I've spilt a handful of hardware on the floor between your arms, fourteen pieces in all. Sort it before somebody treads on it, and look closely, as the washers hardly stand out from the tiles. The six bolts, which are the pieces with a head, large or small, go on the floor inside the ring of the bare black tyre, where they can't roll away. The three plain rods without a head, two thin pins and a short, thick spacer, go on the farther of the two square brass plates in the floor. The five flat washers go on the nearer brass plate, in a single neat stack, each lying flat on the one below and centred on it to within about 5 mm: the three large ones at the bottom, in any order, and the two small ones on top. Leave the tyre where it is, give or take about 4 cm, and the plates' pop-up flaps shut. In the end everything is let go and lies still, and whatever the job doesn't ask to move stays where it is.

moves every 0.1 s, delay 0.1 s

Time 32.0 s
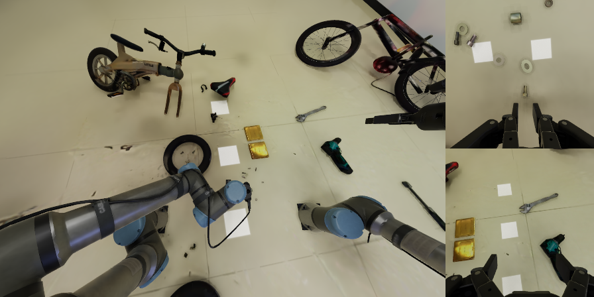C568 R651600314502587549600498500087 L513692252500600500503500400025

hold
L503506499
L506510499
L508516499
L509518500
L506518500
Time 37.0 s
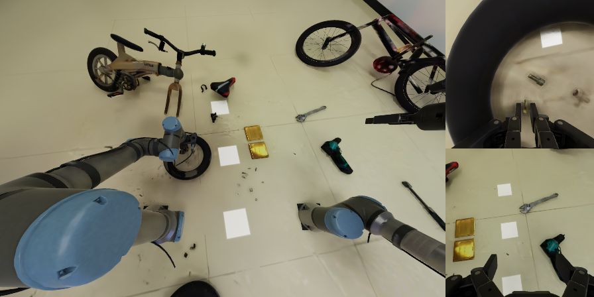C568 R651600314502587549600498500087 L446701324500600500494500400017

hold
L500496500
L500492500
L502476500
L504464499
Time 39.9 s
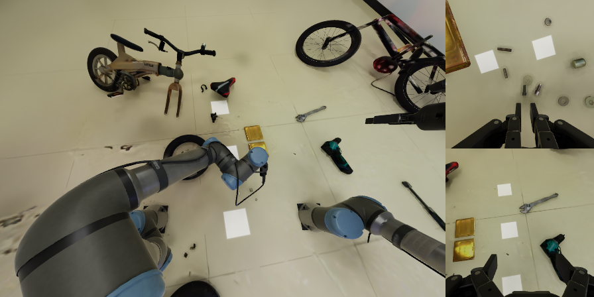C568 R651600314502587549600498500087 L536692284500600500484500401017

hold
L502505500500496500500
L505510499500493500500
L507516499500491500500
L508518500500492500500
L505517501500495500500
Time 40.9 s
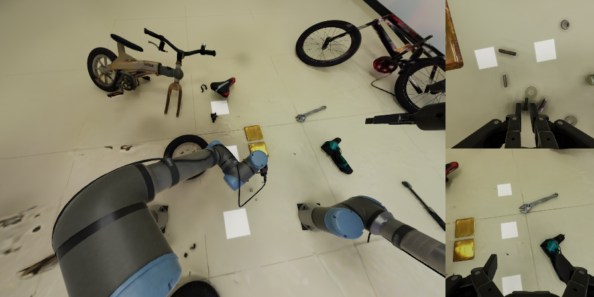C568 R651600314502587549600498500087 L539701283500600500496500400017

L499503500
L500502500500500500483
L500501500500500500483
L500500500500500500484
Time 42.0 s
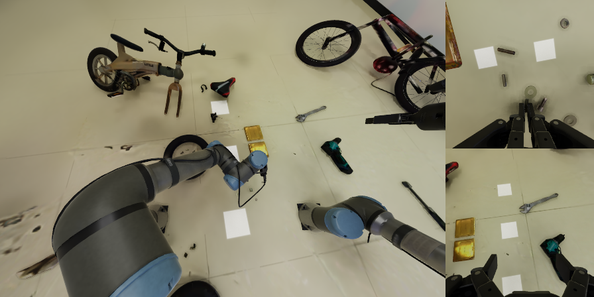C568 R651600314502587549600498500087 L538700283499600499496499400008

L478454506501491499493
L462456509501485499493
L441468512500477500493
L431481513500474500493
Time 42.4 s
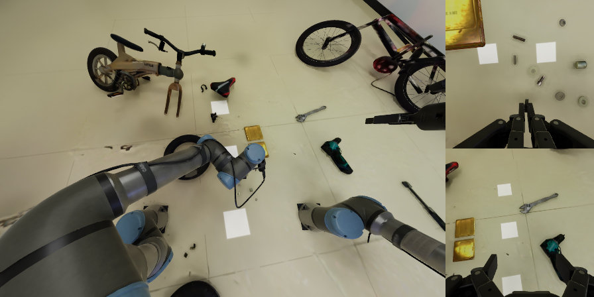C568 R651600314502587549600498500087 L526684286500600500513500401008

L424494514500471500493
L424497514501471500493
L424499514500471500493
L423499514500471500493
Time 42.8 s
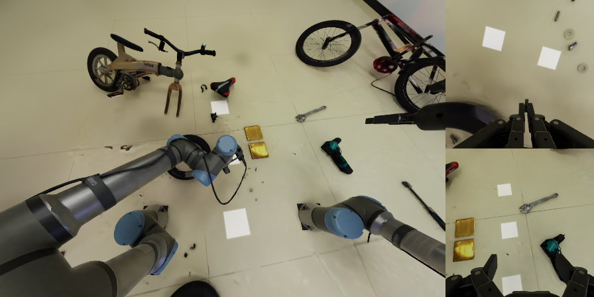C568 R651600314502587549600498500087 L498682291500600500548500412008

L424499514500470500493
L423499514500470500493
L423499514501471500493
L423500514501471500493
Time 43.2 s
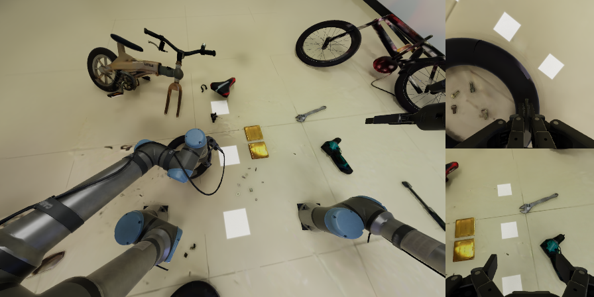C568 R651600314502587549600498500087 L474682297500600500574500433008

L426507513500472500493
L427514514500472500493
L442526510500478500493
L456534508500483500493
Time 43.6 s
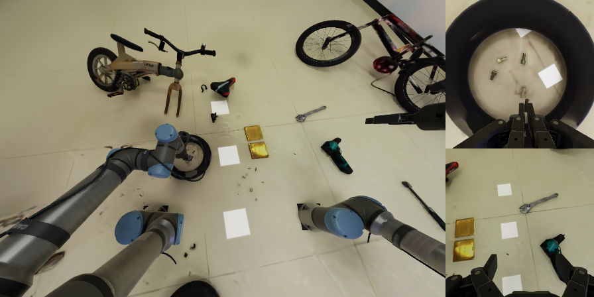C568 R651600314502587549600498500087 L447686302500600500593500463008

L477538503500491500493
L489535502500496500493
L498524500
L499515500
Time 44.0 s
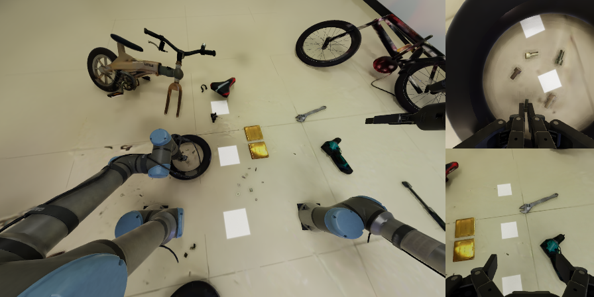C568 R651600314502587549600498500087 L438698304500600500597500474008

L499507500
L500506500
L500503500500500500516
L500501500500500500516
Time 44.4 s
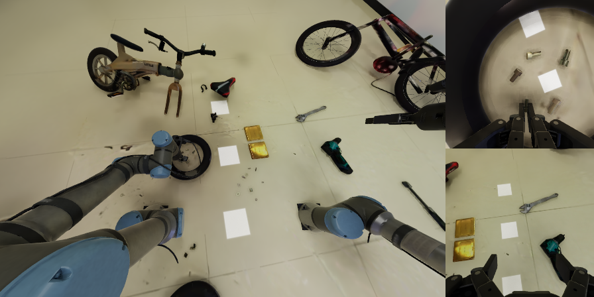C568 R651600314502587549600498500087 L438701304500600500597500474008

L500500500500500500516
L500500500500500500506
hold
hold
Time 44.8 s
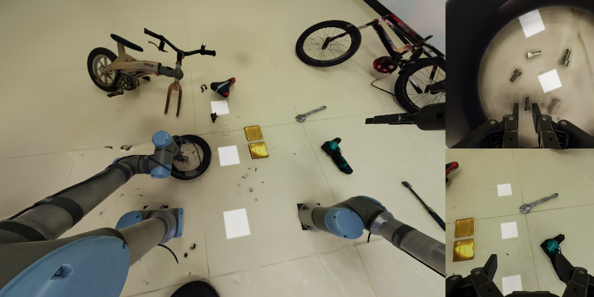C568 R651600314502587549600498500087 L438702304500600500597500474024

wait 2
L500495500
L500490500
L503474500500499500500
L506462499500498500500
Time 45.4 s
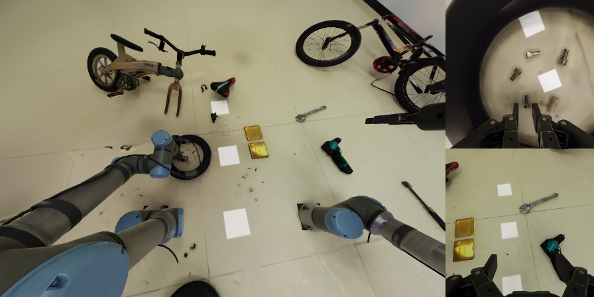C568 R651600314502587549600498500087 L438699304500600500597500474024

L523455495501491500500
L538458491501486500500
L559472486500478500500
L569484484500475500500
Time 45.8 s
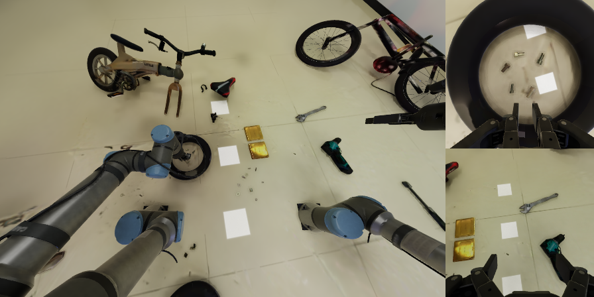C568 R651600314502587549600498500087 L448685301500600500599500487024

L577495481500472500500
L576498481500472500500
L576500481500472500500
L576500482500472500500
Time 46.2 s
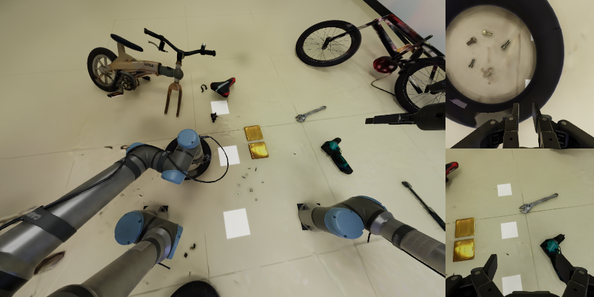C568 R651600314502587549600498500087 L475682294500600500598500522024

L577500481500471500500
L577500481500471500500
L577500481500472500500
L577500481500472500500
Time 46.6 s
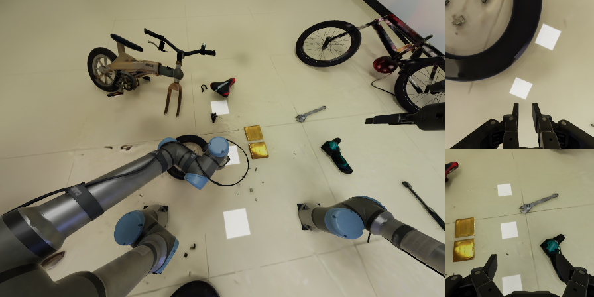C568 R651600314502587549600498500087 L503682286500600500583500556024

L576500481500472500500
L575500481500472500500
L563506484500477500500
L551512487500481500500
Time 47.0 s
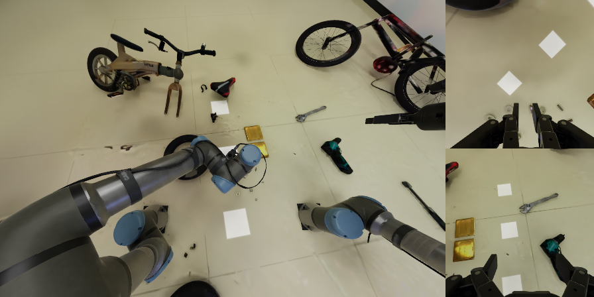C568 R651600314502587549600498500087 L531682278500600500559500581024

L529522493500489500500
L516527496500494500500
L504523499
L501516499
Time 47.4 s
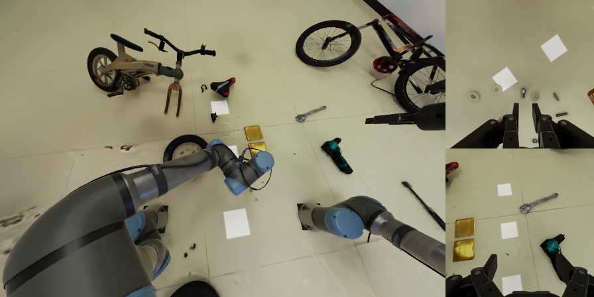C568 R651600314502587549600498500087 L542690275500600500547500588024

L499507500
L499504500
hold
hold
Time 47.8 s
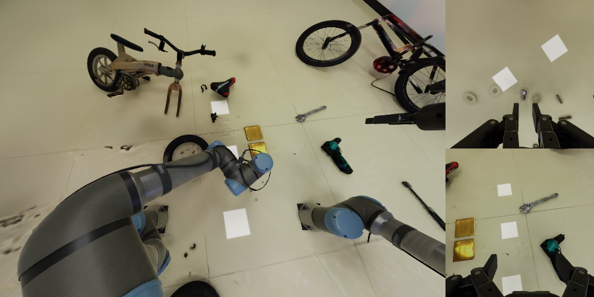C568 R651600314502587549600498500087 L542692275500600500547500589024

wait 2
L497505501500501500500
L494509502
L492514504500502500500
L492517504500502500500
L495517503
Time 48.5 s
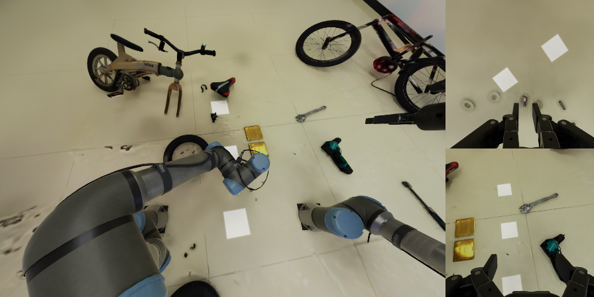C568 R651600314502587549600498500087 L540696276500600500548500588024

L498515501
L500509500
L500507500
L500503500
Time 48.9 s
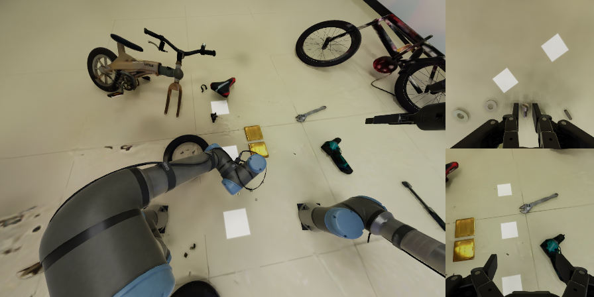C568 R651600314502587549600498500087 L539701277500600500549500587024

L500502500
L500501500500500500476
L500500500500500500476
L500500500500500500477
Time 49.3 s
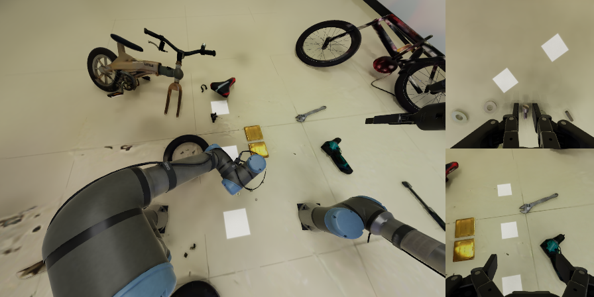C568 R651600314502587549600498500087 L539702277500600500549500587016

L500500500500500500492
L500500500500500500492
L500500500500500500492
L500495500
L500491500
L497475502
L495462504500501499492
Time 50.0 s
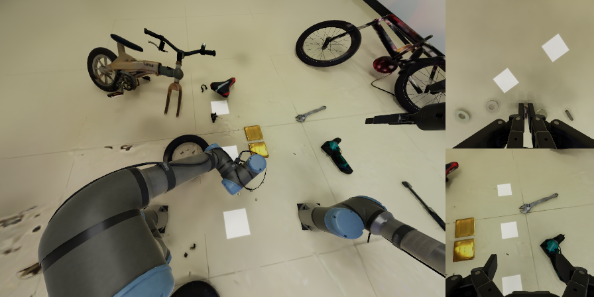C568 R651600314502587549600498500087 L538700276499600500549501587009

L480454509500504499492
L466457514500506500492
L446470520501508500492
L435483524501509500492
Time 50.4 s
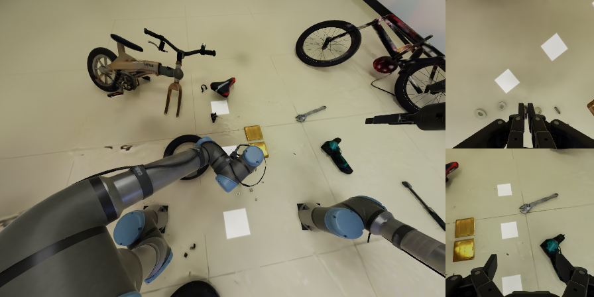C568 R651600314502587549600498500087 L530685280500600500553501585009

L428494526500511500492
L428497527500511500492
L428499527500511500492
L427499527501510500492
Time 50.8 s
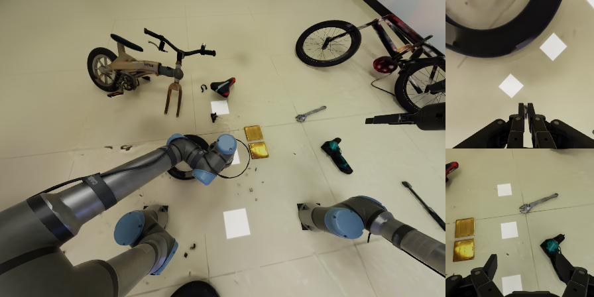C568 R651600314502587549600498500087 L504682290500600500564501577009

L428499527500510500492
L428500526500511500492
L430507526500511500492
L431513525500510500492
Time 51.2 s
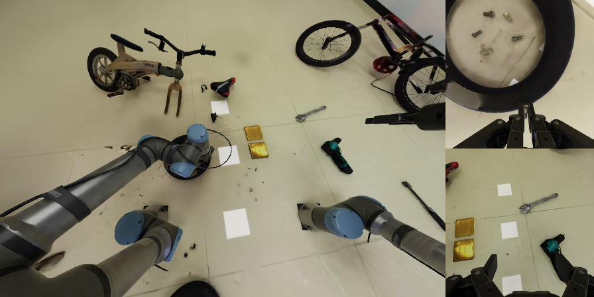C568 R651600314502587549600498500087 L478682301500600500574500567009

L445525520500508500492
L459533515500506500492
L480537507500503500492
L490535504
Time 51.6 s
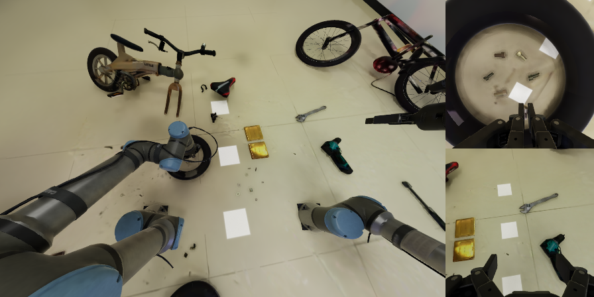C568 R651600314502587549600498500087 L458694309500600500580500559009

L498524500
L499516500
L500507500
L500505500
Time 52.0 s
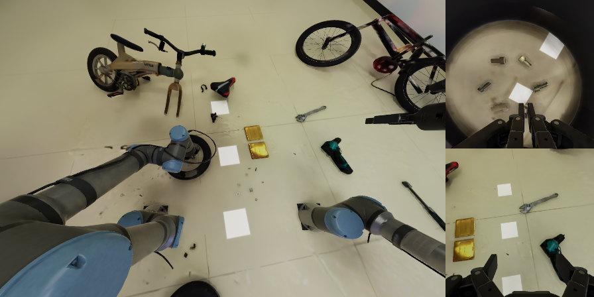C568 R651600314502587549600498500087 L458700309500600500580500559009

L500502500500500500514
L499501500500500500508
L499501500500500500508
hold
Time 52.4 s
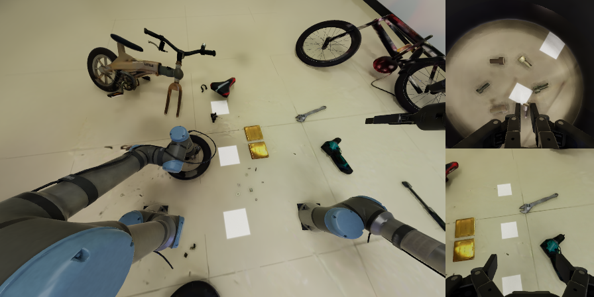C568 R651600314502587549600498500087 L457701309500600500580500559018

hold
hold
hold
R496504498499500500460 L500495500
R492507495499500500460 L500490500
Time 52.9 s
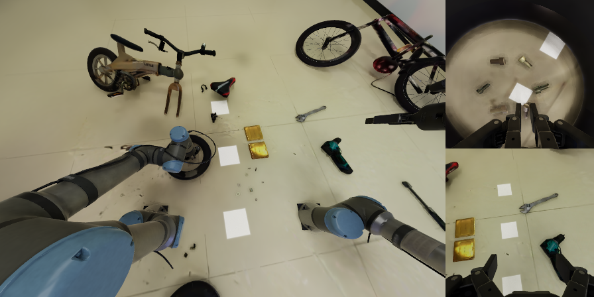C568 R651600314502587549600498500087 L457701309500600500580500559017

R479520487497499500460 L500472501
R470529480496499500460 L501459502
R458539473494499500474 L500444502501500500540
R454542471493499500481 L499440502501500500540
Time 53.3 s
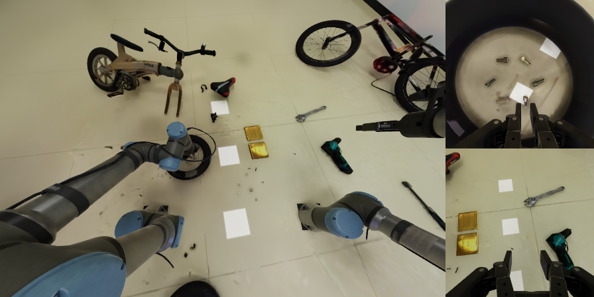C568 R643608309501589545600498501040 L457691309500600499580500559017

R451545469493499500495 L496436503501500500540
R451546469493499500500 L493436504500500500540
R451546469493499500500 L490441505500500500540
R451546469493498500500 L490446506500500500532
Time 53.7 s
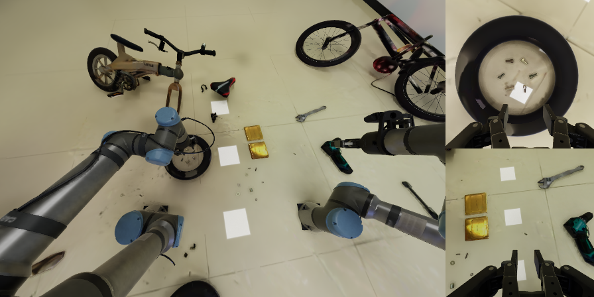C568 R625624298500593537600499502029 L456668310500600499580500559062

R452545469493498500500 L492463505501500500519
R452545469493499499500 L495476503501500500506
R452545469493499499500 L497491501
R451546469493499499500 L499495501
